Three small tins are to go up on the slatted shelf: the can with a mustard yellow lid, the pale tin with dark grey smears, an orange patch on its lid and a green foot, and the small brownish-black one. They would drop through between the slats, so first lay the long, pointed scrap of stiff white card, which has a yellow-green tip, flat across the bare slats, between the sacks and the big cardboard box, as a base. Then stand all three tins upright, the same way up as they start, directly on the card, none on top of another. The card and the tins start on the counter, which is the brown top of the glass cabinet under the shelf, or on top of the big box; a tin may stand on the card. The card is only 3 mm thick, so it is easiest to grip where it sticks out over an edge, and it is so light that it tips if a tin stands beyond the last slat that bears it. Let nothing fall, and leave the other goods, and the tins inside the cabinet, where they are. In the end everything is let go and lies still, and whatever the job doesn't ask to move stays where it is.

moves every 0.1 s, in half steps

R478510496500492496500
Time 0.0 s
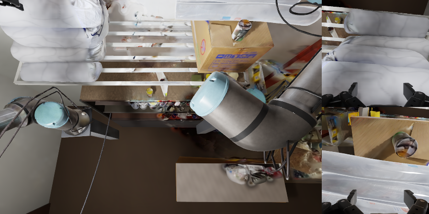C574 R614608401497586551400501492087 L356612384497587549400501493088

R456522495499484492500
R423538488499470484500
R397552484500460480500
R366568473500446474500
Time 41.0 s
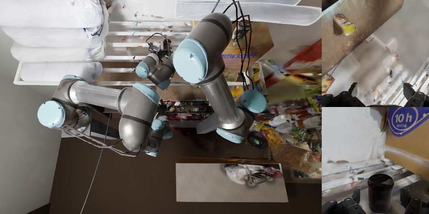C574 R508703414542540581589500454077 L492770351477522595430428500088

R487406407485500509500
R517378409479502512500
R543354411475502516500
R573338415475504516500
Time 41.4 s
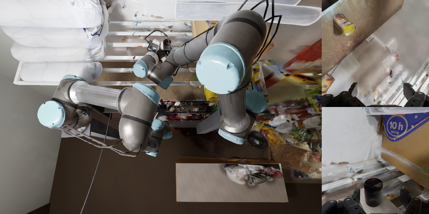C574 R509689404540548578589500454077 L492770351477522595430428500088

R594326421477504516500
R614324429481506513506
R629324436485508511506
R645330443489510507509
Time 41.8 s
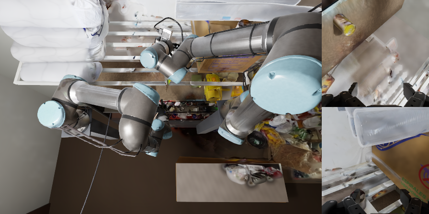C574 R521668395539557573588501452078 L492770351477522595430428500088

R657336448494512506509
R670350453496514504508 L497518510499494492500
R682362454500516500505 L493538517497488484500
R694384455502520498500 L485570533494480471500
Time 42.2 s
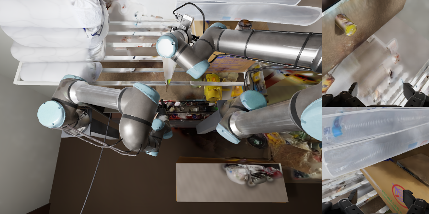C574 R540649390542559569585502447086 L492772351477523594428430499088

R702402452504524494500 L476596544493472463500
R700422451507526492500 L469626558492466453500
R696438451507528490500 L465646567490458445500
R678454452509526489500 L462664575491454439500
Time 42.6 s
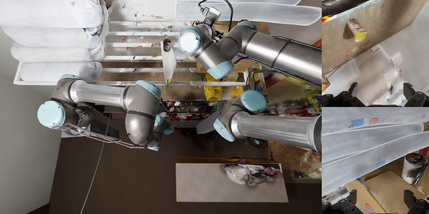C574 R564638384550556566579501439087 L489785357469531590417444491088

R662464454509526489500 L460674579491450435500
R636472458507522489500 L460678581491450433500
R615478463507520490500 L458680581491448431500
R580486474505514492500 L460670575493452435500
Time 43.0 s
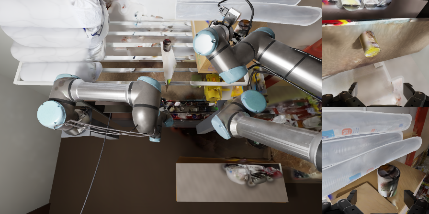C574 R581634380559551562573500431087 L485806367462544581409468475088

R552492482502510496500 L460662571493454437500
R529496490 L465644563494458445500
R514500495 L468628556496462452500
R508500497 L472608546495468459500
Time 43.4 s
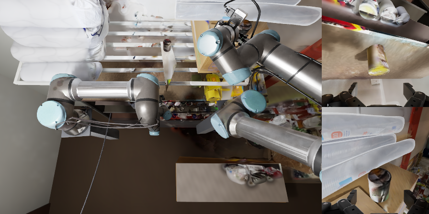C574 R586633378562550561570500429087 L481824375461556573409489459088

R504500498 L475590538497472466500
L482564527498480476500
L487542517499488484500
L489524511499492492500
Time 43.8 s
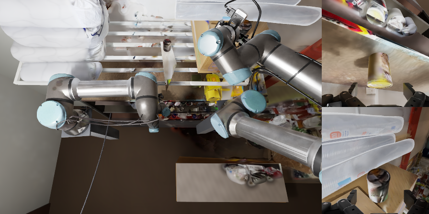C574 R587633378562550560570500429087 L479832378461561569413499451088

L492514505
L494508504
L494506502
L496504502
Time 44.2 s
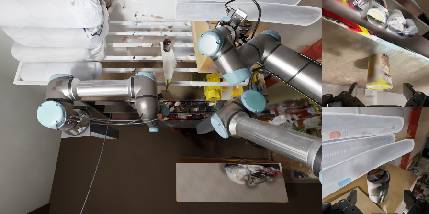C574 R587633378562550560570500429087 L479833379461562568413500450088

L496502500
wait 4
L493510513
L486522529
L474540550
